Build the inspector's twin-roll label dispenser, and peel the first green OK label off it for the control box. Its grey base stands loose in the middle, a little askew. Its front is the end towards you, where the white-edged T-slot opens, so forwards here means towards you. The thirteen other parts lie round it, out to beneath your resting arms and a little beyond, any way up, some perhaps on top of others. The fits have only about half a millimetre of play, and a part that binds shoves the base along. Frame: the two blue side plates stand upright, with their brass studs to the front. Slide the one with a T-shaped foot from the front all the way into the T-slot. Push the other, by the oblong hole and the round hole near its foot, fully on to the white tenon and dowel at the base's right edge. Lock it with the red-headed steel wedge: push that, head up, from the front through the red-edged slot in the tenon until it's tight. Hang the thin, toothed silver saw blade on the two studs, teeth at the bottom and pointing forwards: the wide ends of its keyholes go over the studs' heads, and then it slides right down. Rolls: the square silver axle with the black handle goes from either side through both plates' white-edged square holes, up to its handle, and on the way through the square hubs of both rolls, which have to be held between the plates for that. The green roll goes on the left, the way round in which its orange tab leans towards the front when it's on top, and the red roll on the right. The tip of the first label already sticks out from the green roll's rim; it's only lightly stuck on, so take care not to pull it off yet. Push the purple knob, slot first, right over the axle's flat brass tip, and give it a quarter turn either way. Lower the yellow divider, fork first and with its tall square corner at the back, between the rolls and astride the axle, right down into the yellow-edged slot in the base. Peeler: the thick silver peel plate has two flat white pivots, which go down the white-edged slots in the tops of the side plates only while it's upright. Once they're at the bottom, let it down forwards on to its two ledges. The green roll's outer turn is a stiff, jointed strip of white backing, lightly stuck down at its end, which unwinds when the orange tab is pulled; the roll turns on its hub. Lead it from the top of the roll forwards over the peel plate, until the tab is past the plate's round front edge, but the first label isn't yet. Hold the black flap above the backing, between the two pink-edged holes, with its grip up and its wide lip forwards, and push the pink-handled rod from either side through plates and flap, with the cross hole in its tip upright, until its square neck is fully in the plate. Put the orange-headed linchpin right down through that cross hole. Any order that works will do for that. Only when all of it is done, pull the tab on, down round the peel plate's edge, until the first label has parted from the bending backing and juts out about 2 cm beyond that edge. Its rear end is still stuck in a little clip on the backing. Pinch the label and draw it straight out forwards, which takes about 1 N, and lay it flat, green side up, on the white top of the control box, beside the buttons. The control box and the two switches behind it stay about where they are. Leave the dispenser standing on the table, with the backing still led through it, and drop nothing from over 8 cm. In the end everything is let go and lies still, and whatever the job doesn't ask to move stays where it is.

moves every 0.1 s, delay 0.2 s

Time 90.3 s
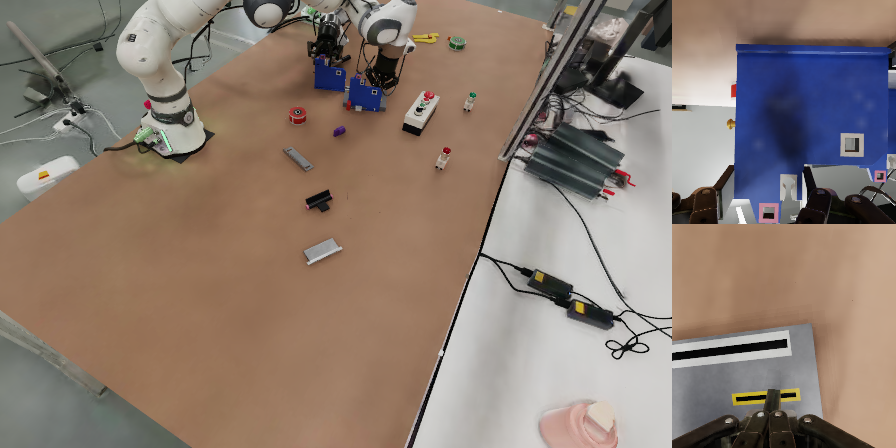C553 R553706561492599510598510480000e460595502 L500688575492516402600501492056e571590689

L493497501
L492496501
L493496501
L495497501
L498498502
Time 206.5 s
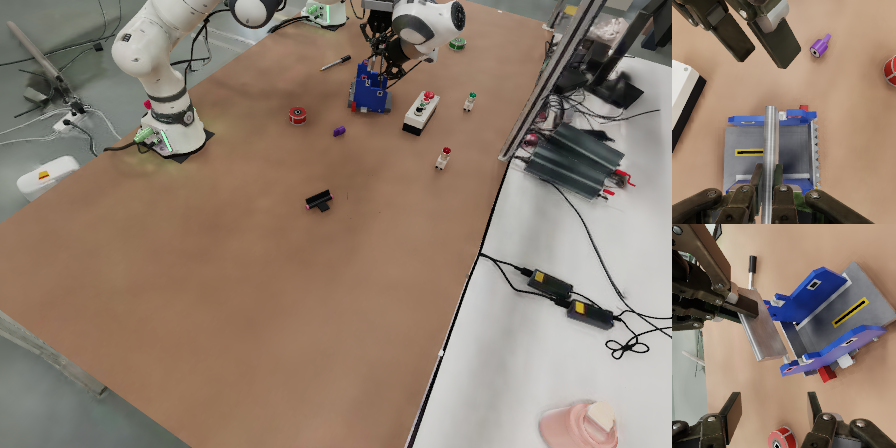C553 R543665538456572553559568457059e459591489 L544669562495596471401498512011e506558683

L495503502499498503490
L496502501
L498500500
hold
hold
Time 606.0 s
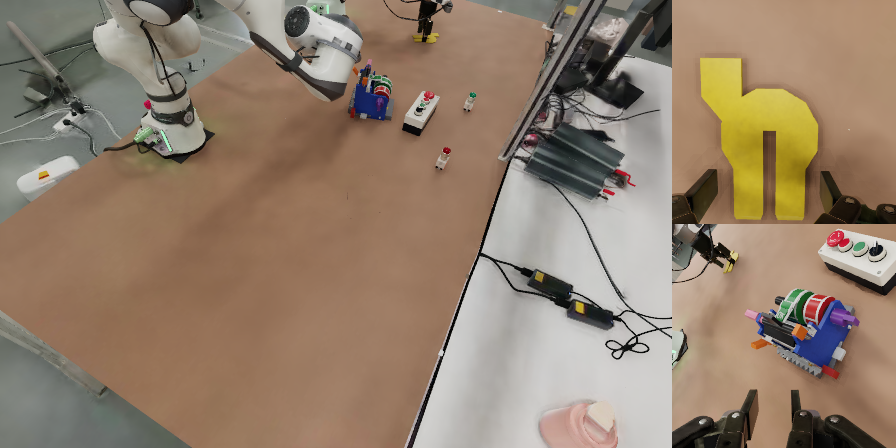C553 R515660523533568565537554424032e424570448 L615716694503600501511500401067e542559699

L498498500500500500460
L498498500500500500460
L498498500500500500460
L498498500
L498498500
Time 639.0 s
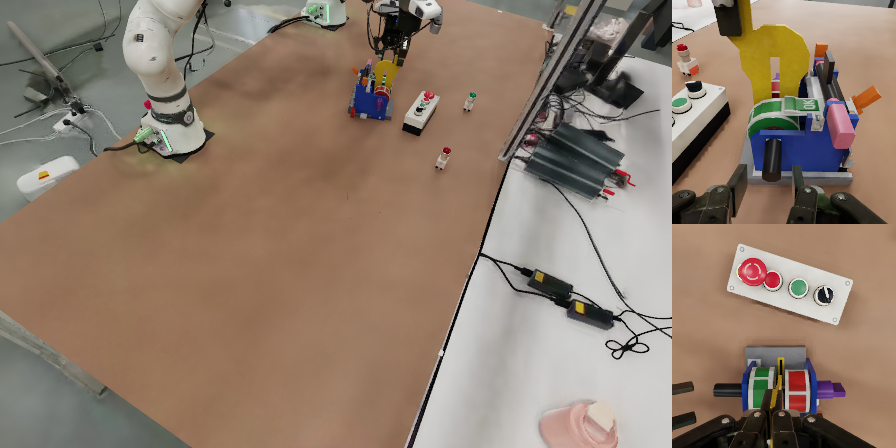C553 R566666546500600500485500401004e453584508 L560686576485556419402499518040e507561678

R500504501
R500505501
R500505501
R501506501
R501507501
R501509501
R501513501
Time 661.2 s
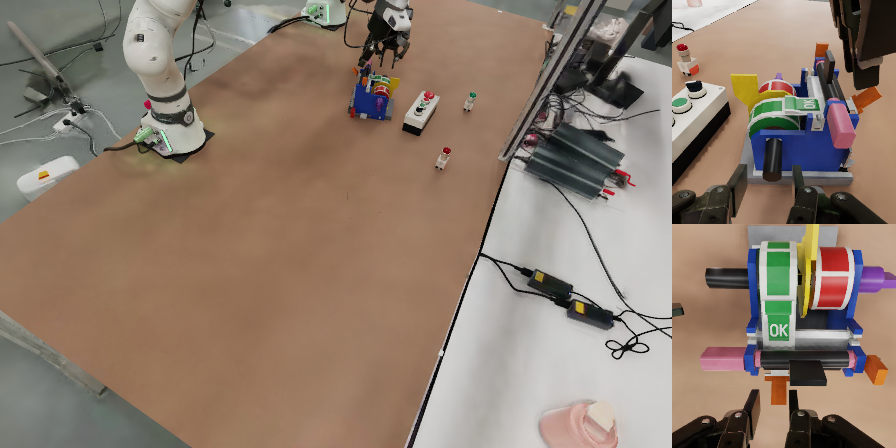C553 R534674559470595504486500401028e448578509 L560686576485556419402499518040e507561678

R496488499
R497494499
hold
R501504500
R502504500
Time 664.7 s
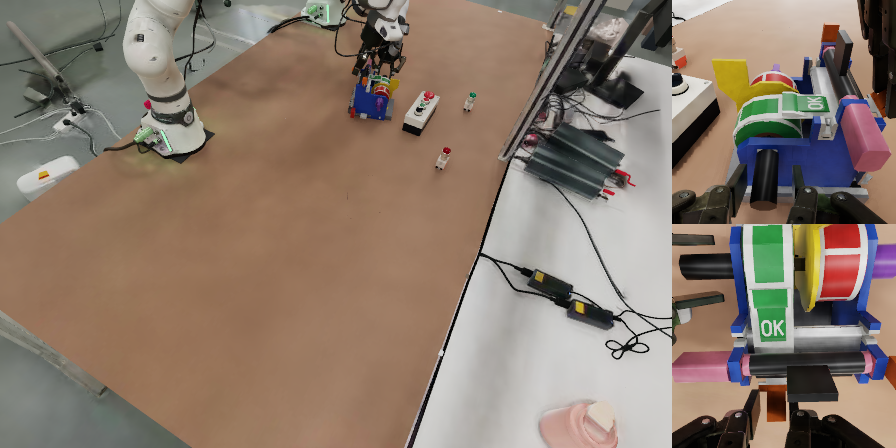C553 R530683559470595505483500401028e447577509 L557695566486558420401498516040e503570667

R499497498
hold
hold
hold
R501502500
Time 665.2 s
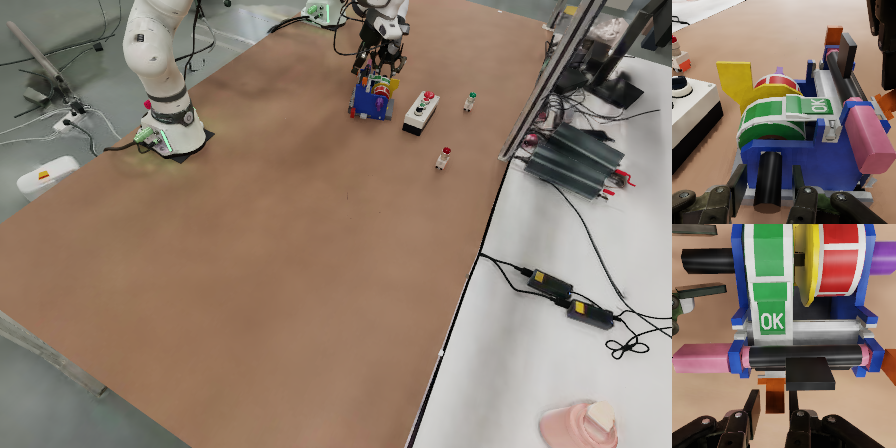C553 R529682559471595505484500401028e446576508 L558695565486557419401500516040e504570667

hold
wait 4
R501501500500500501472 L500500501500500501460
R501501500500500501472 L500500501500500501460
R501501500500500501473 L500500501500500501461
R501501500500500501485 L500501501500500500478
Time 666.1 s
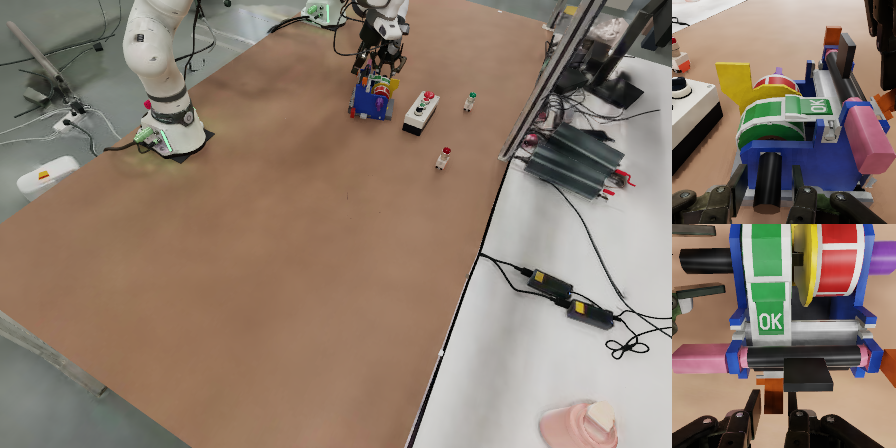C553 R529682559470595505484500401015e446576508 L558695565486557419401500517021e504570667

R501501500500500501485 L500501501500500500480
R501501500500500501485 L500501501500500500480
L500501501500500500480
hold
hold
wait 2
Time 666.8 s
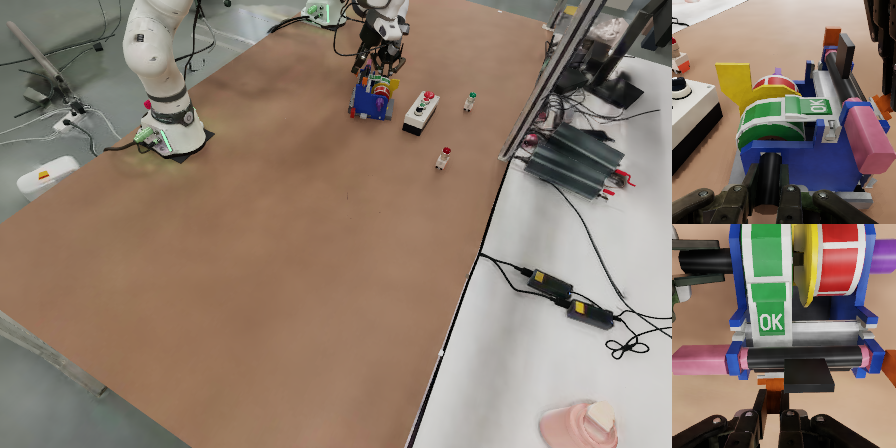C553 R529682559470595505484500401015e446576508 L558695565486556419401500517020e504570667

R500501500499500497490 L501501501
R499502501499500493490 L501501501
R499504501498500490490 L502501501
R496505500497500488490 L503501501
R492503499496499486490 L503501501
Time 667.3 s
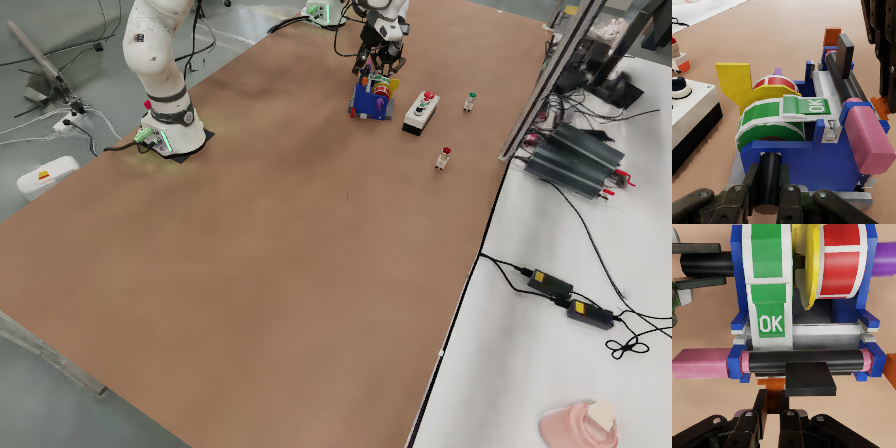C553 R530683559472596506484501401015e445575508 L558695565486556419401500517020e504570667

R492504498495499484490 L504501501
R491505498495500484490 L504501500
R491506498494500484490 L505501500
R491506498495500484490 L505501500
R491505498495500484490 L506501500
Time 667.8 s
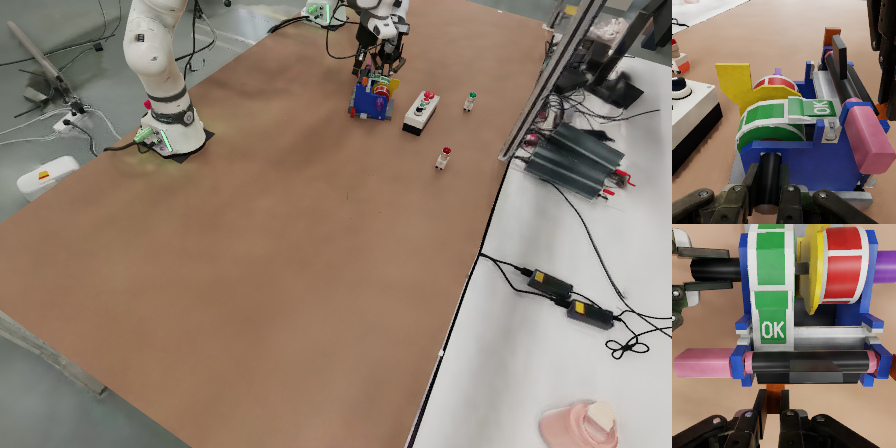C553 R530685560484599504484502401015e441571508 L558695565486556418401500517020e504570667

R491505497495500484490 L506501500
R491503497495500484490 L507501500
R490503498495500485490 L507501500
R489503498495500485490 L507501500
R489504498495500485490 L507501500
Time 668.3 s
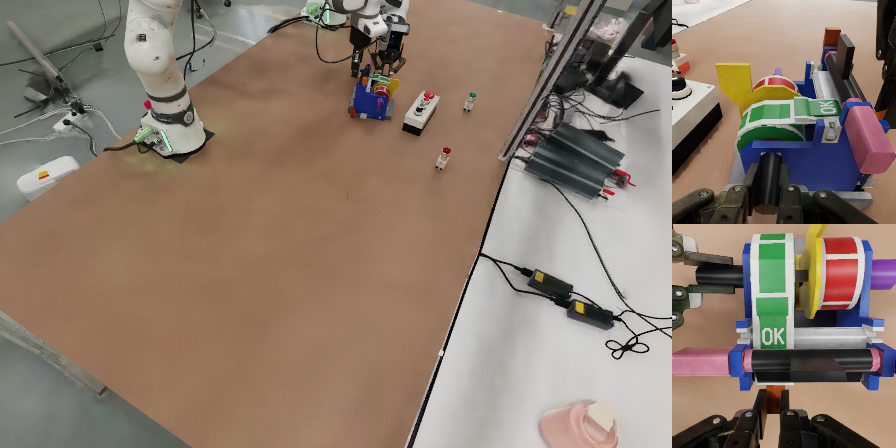C553 R530687560501600501485501401015e435566509 L558695565485556418401499517020e504570667

R489505498496500486490 L507501500
R488505498496500486490 L507501500
R488506498496500486490 L507501500
R487507498496500486490 L507501500
R486507498497500486490 L506501500
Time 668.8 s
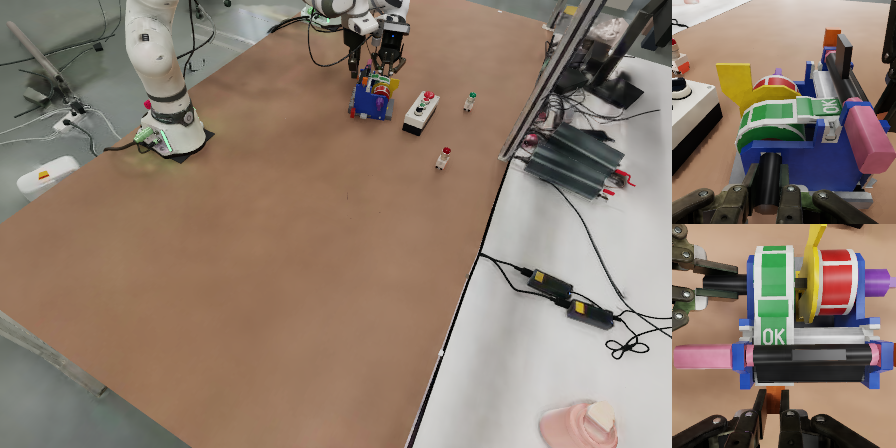C553 R530688560515599498484500401015e431564510 L558695565485556418401499517020e504570666

R486508498497500487490 L506501500
R485508498498500487490 L506501500
R485509498498500488490 L505501500
R484509498498500489490 L504501500
R484509498498500489490 L503501500
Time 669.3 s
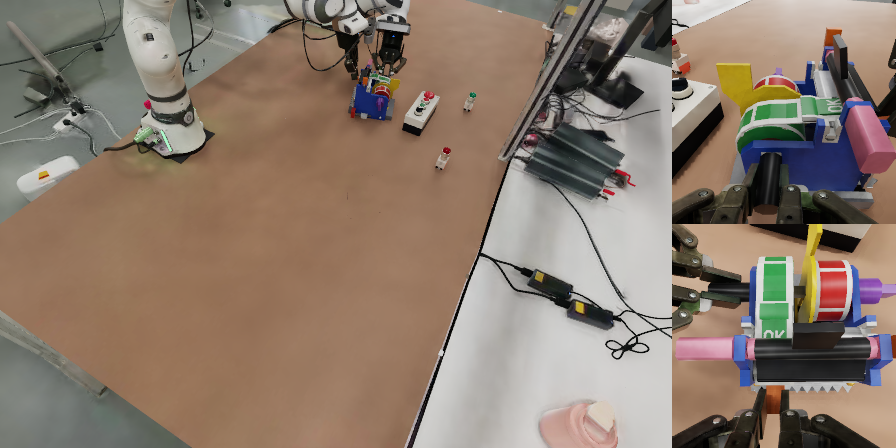C553 R531690560531595494484499401015e428562512 L559695565485556418402500517020e504570666

R485509498498500489490 L502501500
R485509498499500490490 L502501501
R485510498499500491490 L502501501
R485511498499500491490 L502501501
R486512498499500492490 L502501501
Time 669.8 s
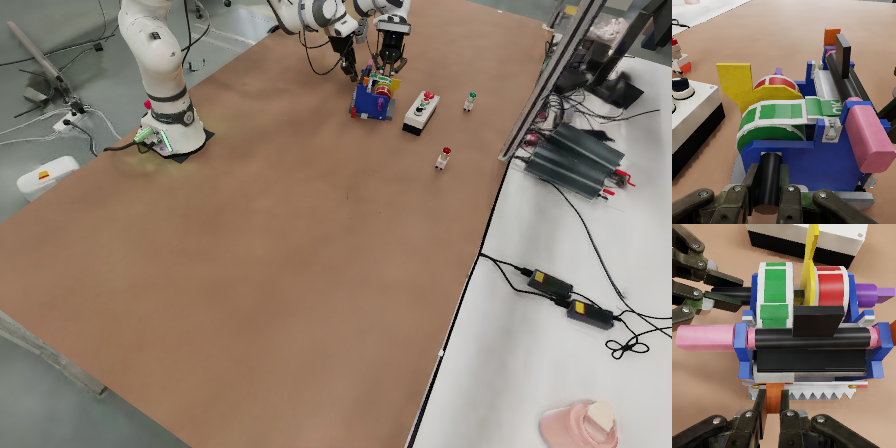C553 R531691560544589491484498401015e426562516 L559695565486556418402500517020e505570666

R486513498500499493490 L502501501
R486513498500499494490 L502501501
R486514498500499494490 L502501501
R485515498500499495490 L502501501
R485517498500499496490 L502501501
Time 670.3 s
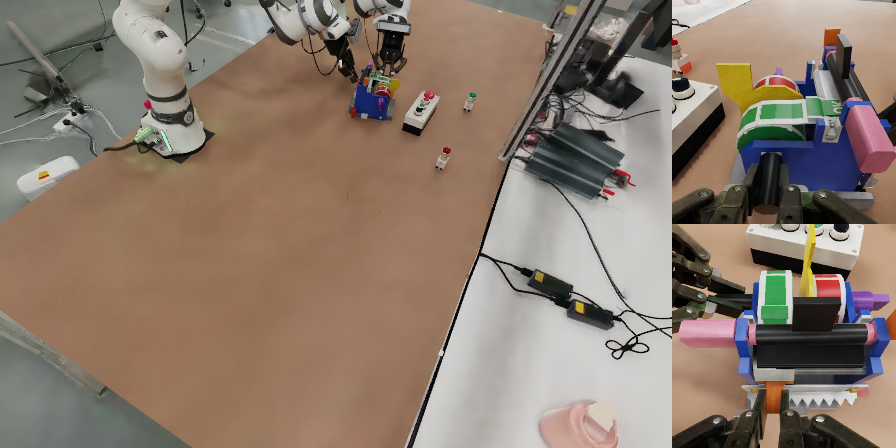C553 R531692560554583489483498401015e424563520 L559695565486556418402500517020e505570666

R485518499500499496490 L502501501
R485519498500499497490 L502501501
R486520499501500497490 L502501501
R485522499501499498490 L502501501
R484524499501499499490 L502501501
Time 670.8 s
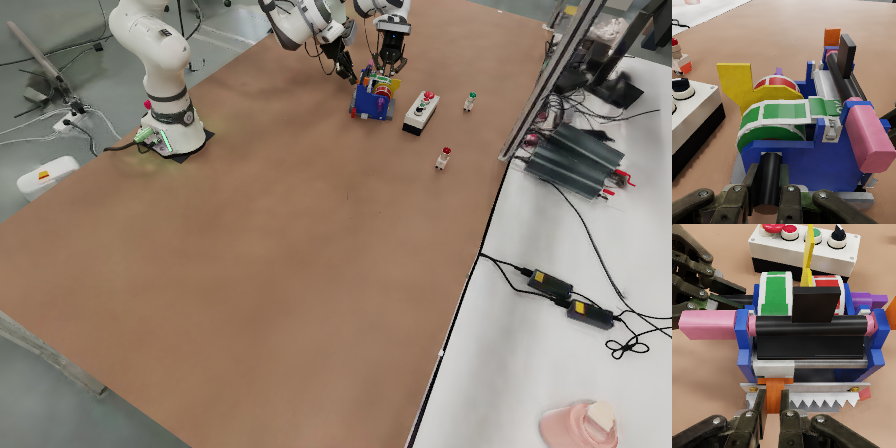C553 R531694560561578488483498401015e423564523 L559695565486556418402500517020e505570666

R483525499501499500490 L502501501
R482527499501499500490 L502501501
R481528499 L502501501
R480530499500499501490 L502501501
R480529499 L502501501
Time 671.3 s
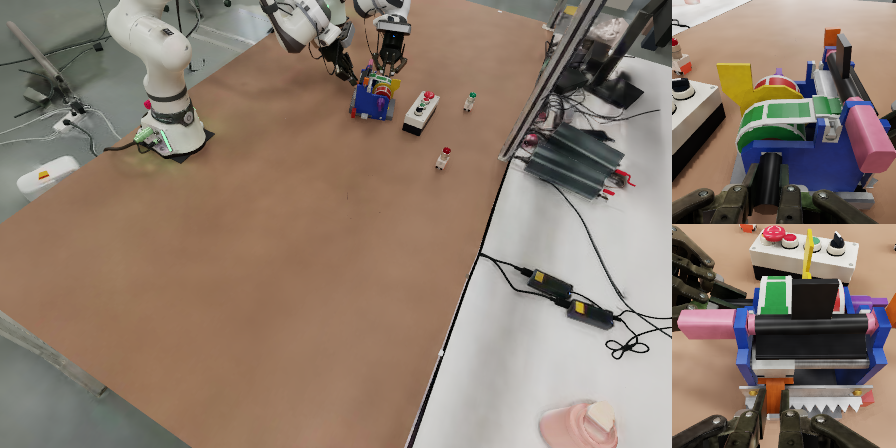C553 R532695560565575488483499401015e423565526 L559695565486556418402500517020e505570666

R481527499500499501490 L502502501
R483523498 L501501501
R484522498 L501501501
R484521498 L501501501
R484521498500500503490 L501501501
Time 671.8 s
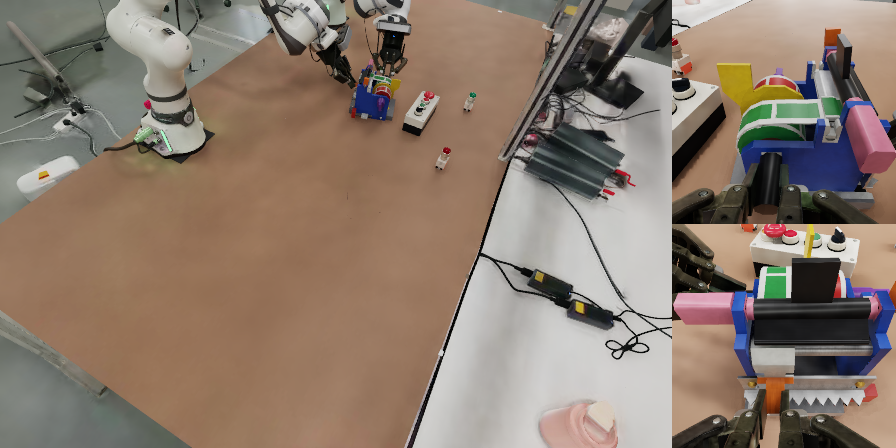C553 R530697560566574488483499401015e423566527 L559695565486556418402500517020e505570666

R484521498500500503490 L501501501
R484521498500500503490 L501501501
R484521498500500503490 L501501501
R484521498501500503490
R484521498501500503490
R484521498501499503490
R484521498501499503490
R484521498500499503490
R484520498500499503490
R500500500500500500490 L500500500500500500490
hold
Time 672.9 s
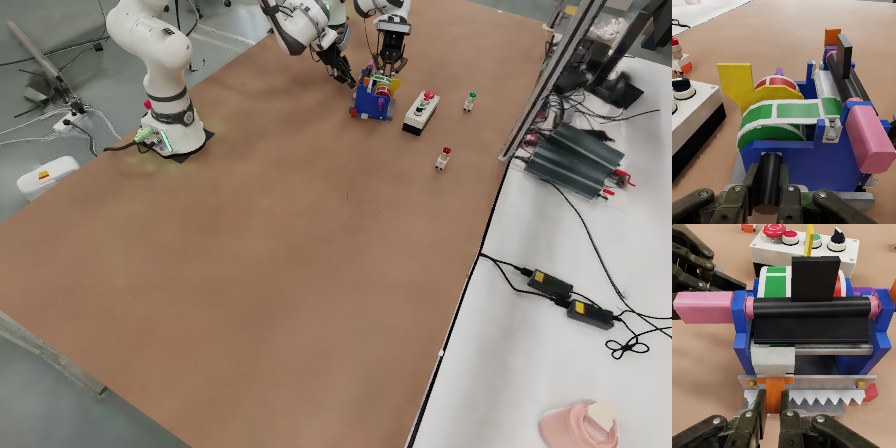C553 R531697560566574488483499401015e423567528 L559695565486556418402500517020e505570666

hold
R496503500
R493505500 L498500500
R493505500 L497500500
R493505500 L497500500
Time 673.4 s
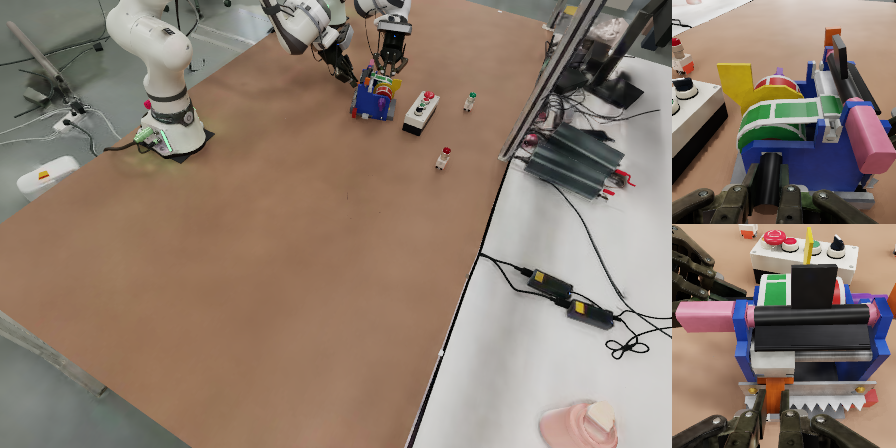C553 R532696560567573487483499402015e423567528 L560695565486556418401500517020e505570666

R489504500500499503490 L497500500
R486503500501500504490 L497500500
R483500500501500505490 L497500500
R483497499501500504490 L497500500
R483496499501499504490 L497500500
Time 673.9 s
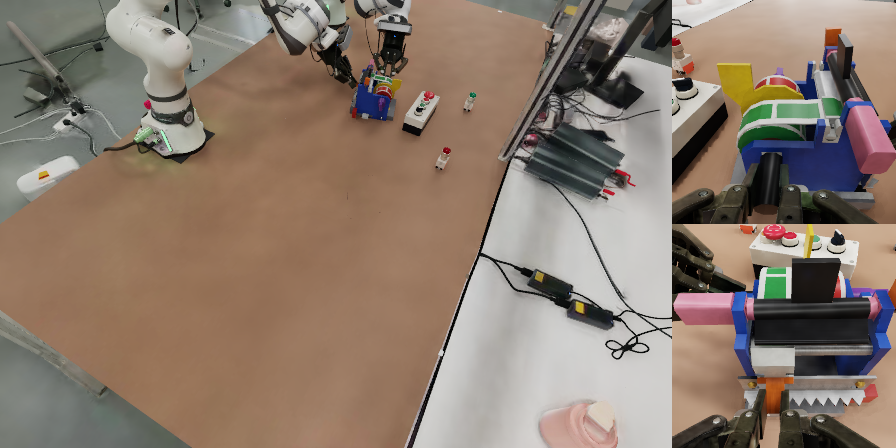C553 R531697560566574487482498402015e423567528 L560695565486556418401500517020e505570666

R481497499501499503490 L497500500
R478498499501499503490 L497500500
R478500499501499503490 L497500500
R478501499501499503490 L497500500
R479502499 L498500500
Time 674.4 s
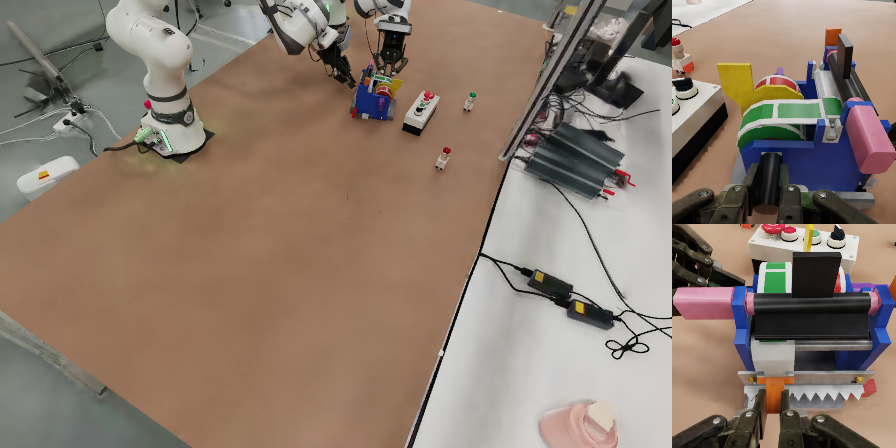C553 R530698560565575487482498402015e423567528 L560695565486556418401500517020e505570666

R479503499 L498500500
R480503499 L498500500
R480503499 L498500500
R480503499 L498500500
R480503499 L498500500
R480503499 L498500500
R482503499 L498500500
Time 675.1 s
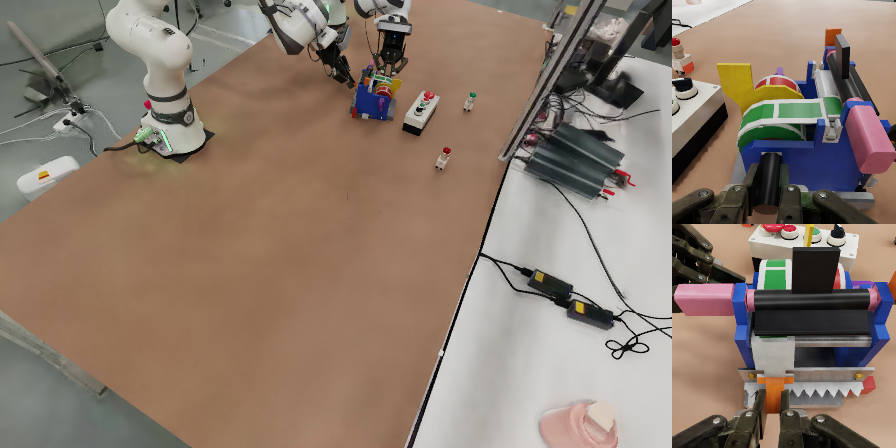C553 R529698560564575487483498402015e422566528 L560695565486556418401500517020e505570666

R485503499 L498500500
R490502498
R495499498
R500497497
R501497497
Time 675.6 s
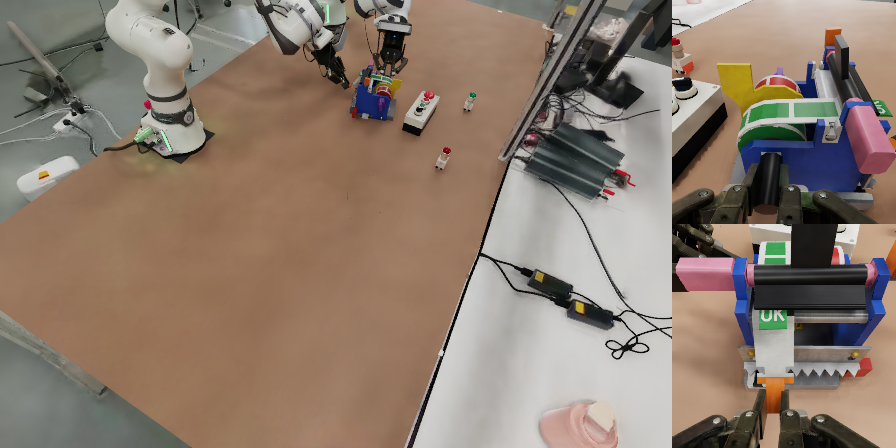C553 R524699561563577488484498401015e421565527 L560695565486556418401500517020e505570666

R502498497
R503499498
R503499498
R503499498
R503499498
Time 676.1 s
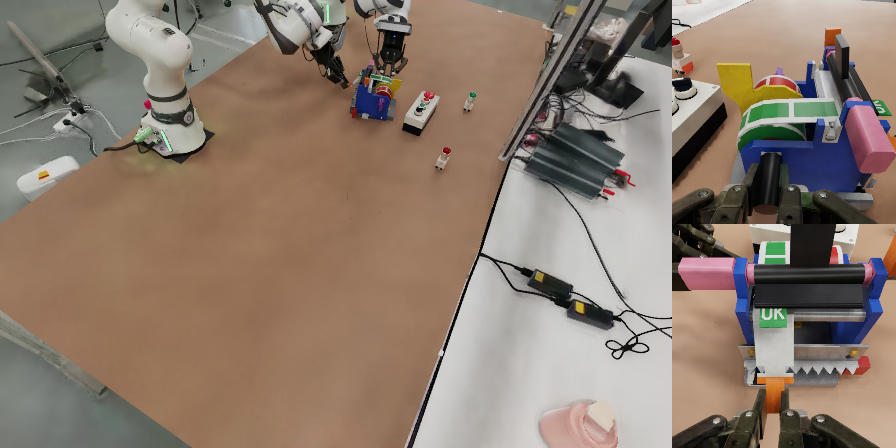C553 R524699561563577488484498401015e421565526 L560695565486556418401500517020e504570666

R503499498
R503499498
R503498499
R503498499
R502498502
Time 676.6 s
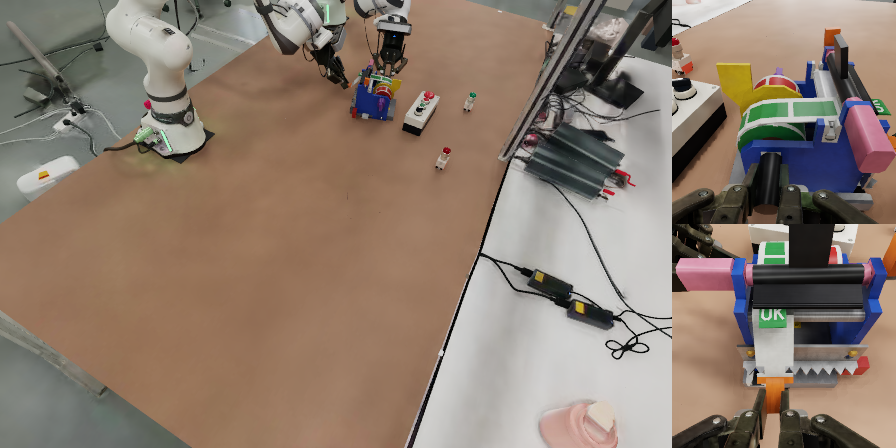C553 R524699560562577488483498401015e421565526 L559695565486556418401500517020e504570666

R502497506
R502496507
R502496507
R502497507
R502498507
R503500507
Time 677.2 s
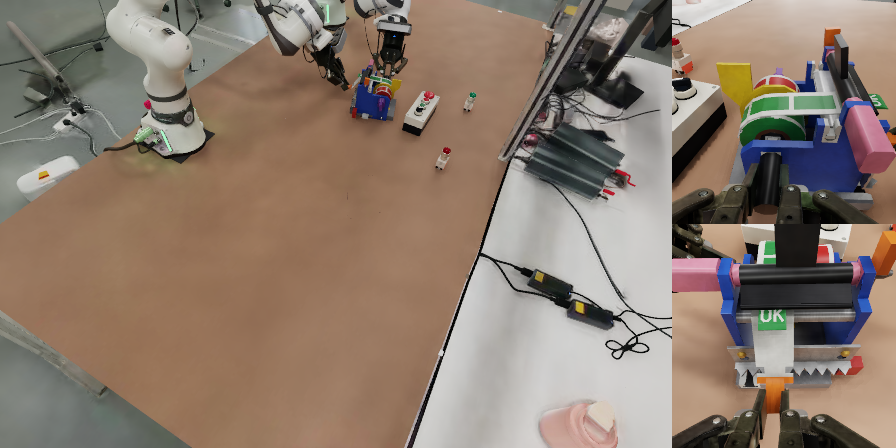C553 R524699559562577488483498402015e422565526 L560695565486556418401500517020e504570666

R503501505
R503502504
R504503503
R504504503
R504505503
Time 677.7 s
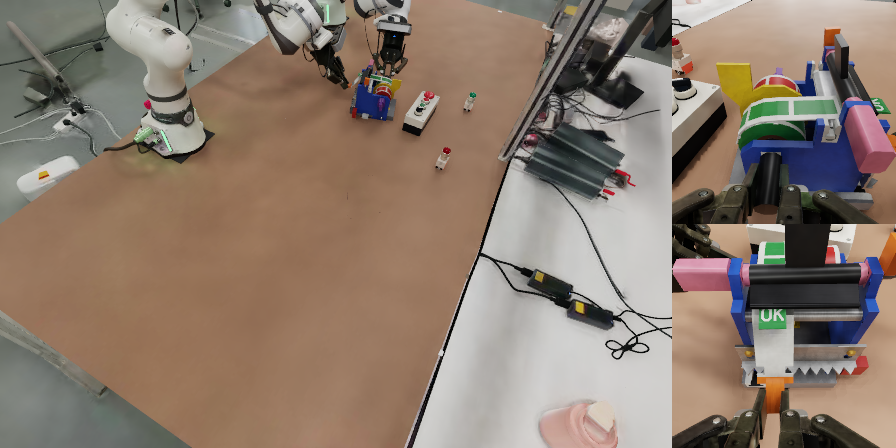C553 R524699561563577488483499401015e422565526 L560695565486556418401500517020e504570666

R504505503
R504505503
R504505503
R504505503
R504505502
R504505502
R503504501
R502503501
R500502500
hold
R498501500
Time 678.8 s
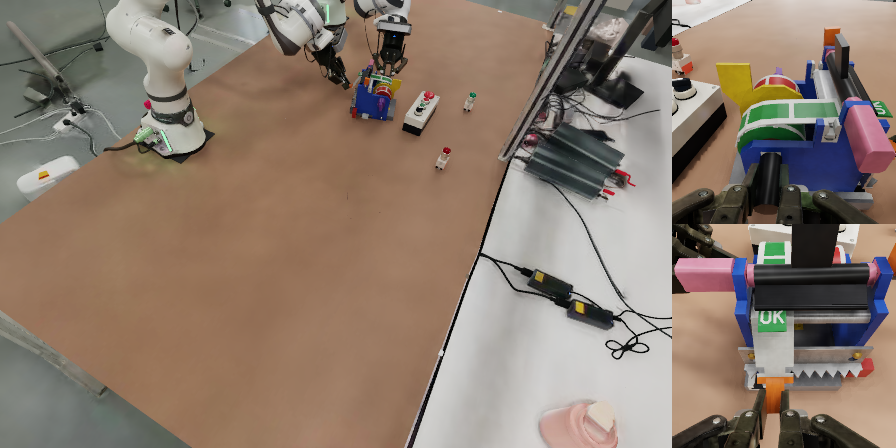C553 R525700561563576488483498401015e422566527 L560695565486556418401500517020e504570666

R498501500
R498501500
R498501500
R498501500
R498501500
R498501500
R498501500
R498501500
R497502499
R497503499
R496504499
R496505499
R496506499
R495507499
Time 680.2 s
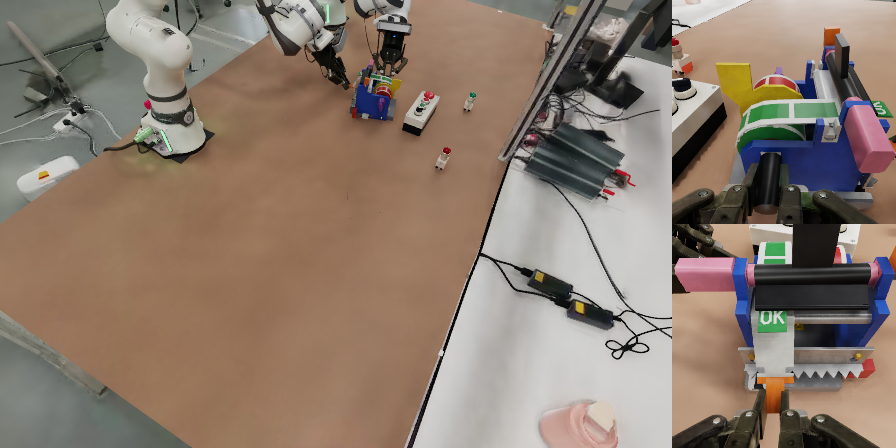C553 R525700561564576488483498401015e422566528 L560695565486556418402500517020e504570666

R495508499
R495507499
R495507499
R495507499
R495507499
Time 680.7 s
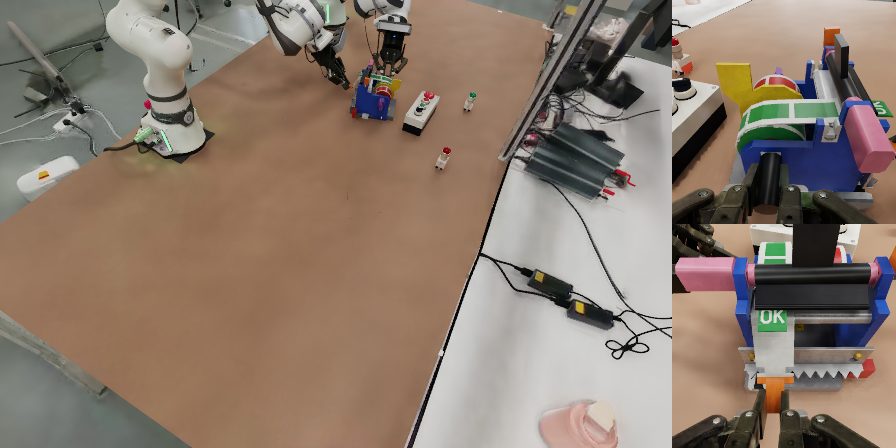C553 R525700561564576488484498401015e422566528 L559695565486556418402500517020e504570666

R495507499
R495507499
R495507499
R496506499
R498503499
R501498498
R502496498
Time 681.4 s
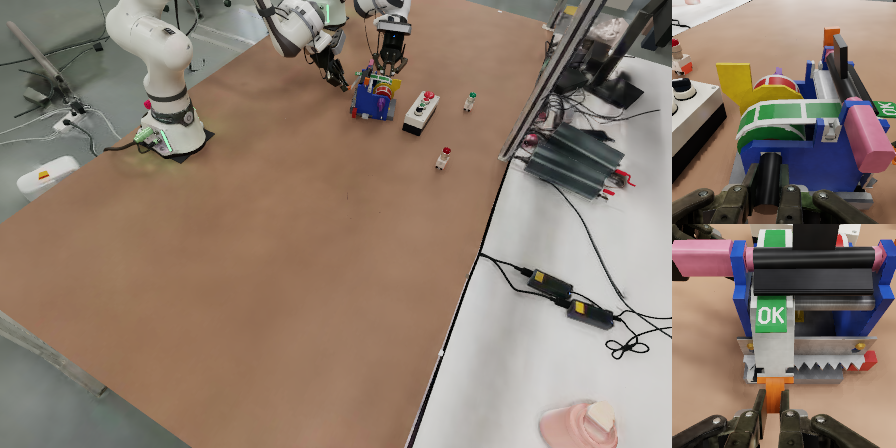C553 R523703561563577488484498401015e423567529 L559695565486556418402500517020e504570666

R502496498
R502496498
R502496498
R502496498
R502496498
R502496498
R502496498
R502496498500501499517
R502496498500501499517
R502496498500501499517
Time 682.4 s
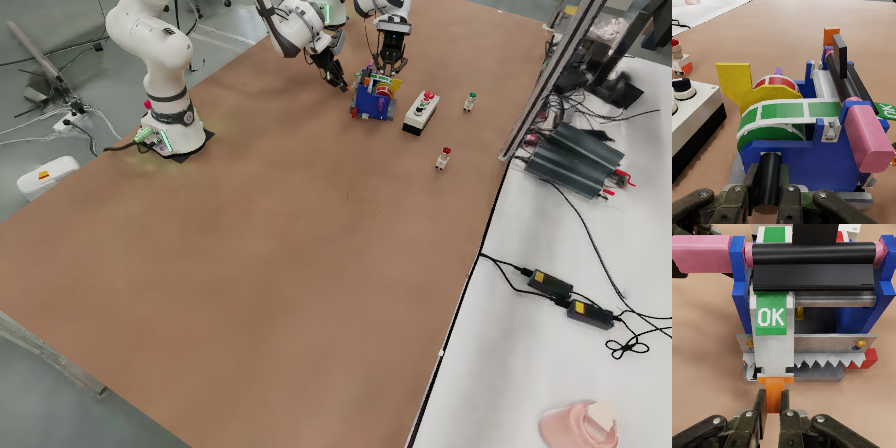C553 R523703561563577488484498401015e423567529 L559695565486556418402500517020e504570666

R501496499500500499509
R501497501
R500497502
R500497502
R500497502
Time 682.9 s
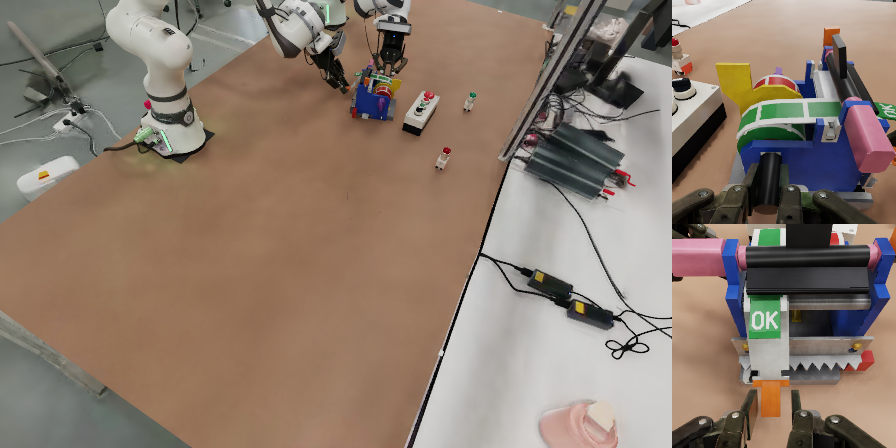C553 R524703560563577488483498401032e423567529 L559695565486556418402500517020e504570666

R500498501
hold
hold
R493494501500501502500
R488488502500501503500
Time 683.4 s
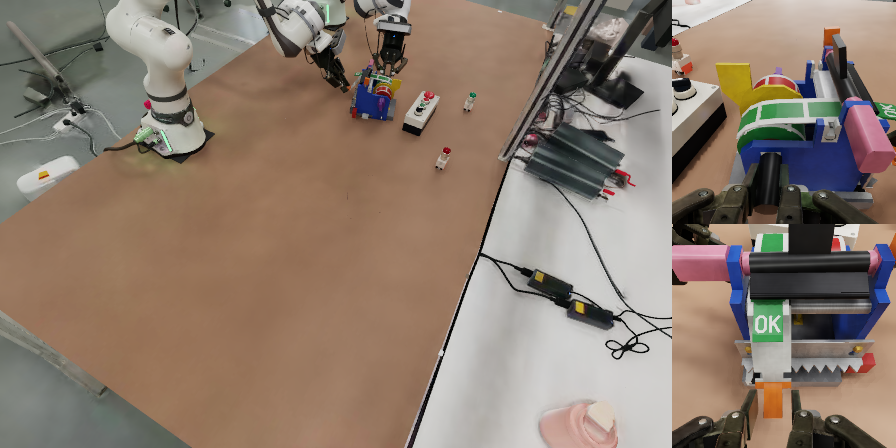C553 R524702561563576488483499401032e422566527 L559695565486556418402500517020e504570666

R483479503500500506500
R481473502500500509500
R486468499501499513500
R491467497501499515500
R497467495502499517500
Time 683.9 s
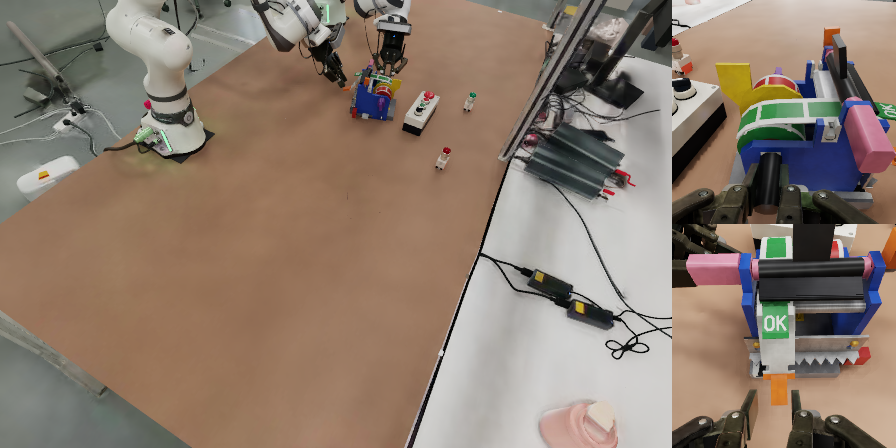C553 R520695563558581488482499402032e419562523 L559695565486556418402500517020e504570666

R500469495502499517500
R503473497502498517500
R506477499503498516500
R512483501503498515500
R518487502503499513500
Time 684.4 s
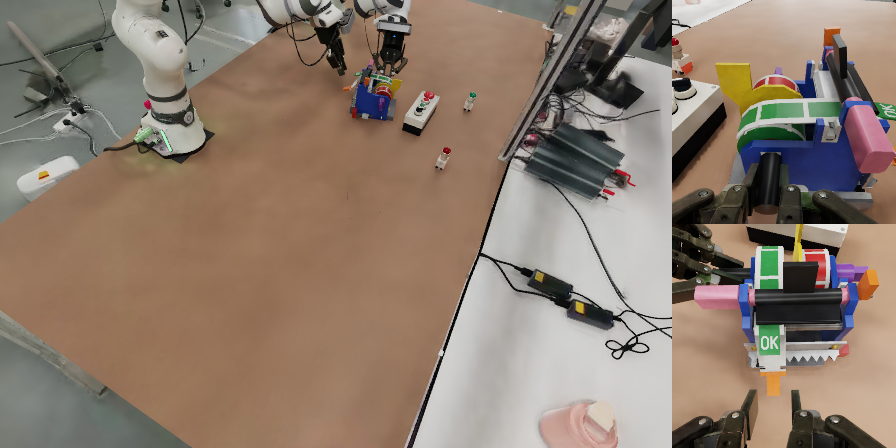C553 R519682560538592490482497402032e416556512 L559695565486556418402500517020e504570666

R520493504502499511500
R520498506502499508500
R519502508502499507500
R517506509502499506500
R517508509503498506500
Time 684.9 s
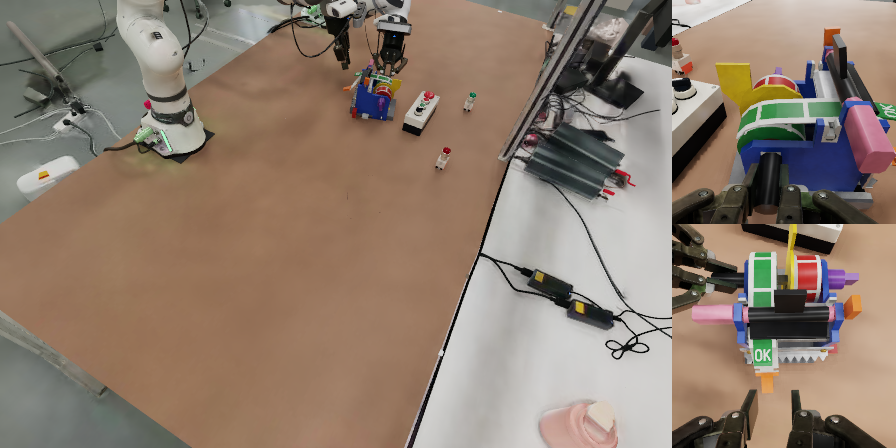C553 R522677558528595490482495402032e417556510 L559695565486556418402500517020e504570666

R518509509503498506500
R517509509503499504500
R515508509502499503500
R513509510502499503500
R511509510502499503500
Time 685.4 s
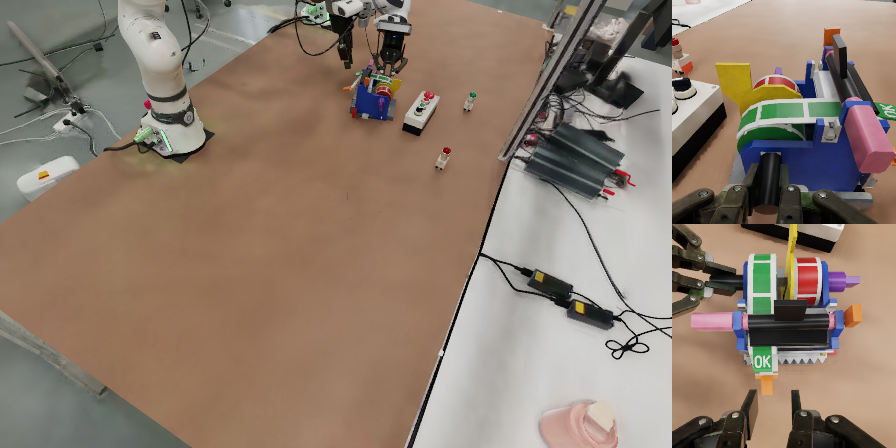C553 R524677558525596491483495402032e418557510 L559695565486556418401500517020e504570666

R512508510503499502500
R512508510503499502500
R511508508502499502500
R509506506
R505504504
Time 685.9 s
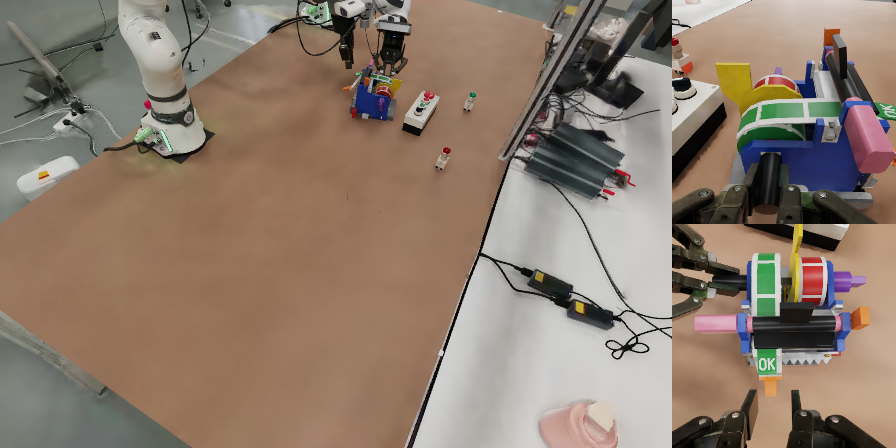C553 R526679560523597492483496401032e420558511 L559695565486556418401500517020e504570666

R502501502
R499498500
R497496499
R497497498
R497497498
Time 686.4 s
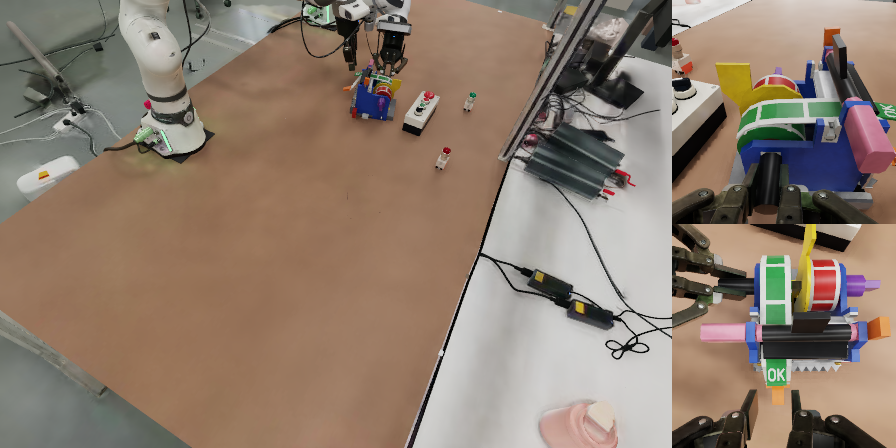C553 R528680561522597493484496401032e423559513 L559695565486556418401500517020e504570666

R497497498
R497497498
R497497498
R497497498
R497498498
R497499499
R497500499
R497501499
R498501499
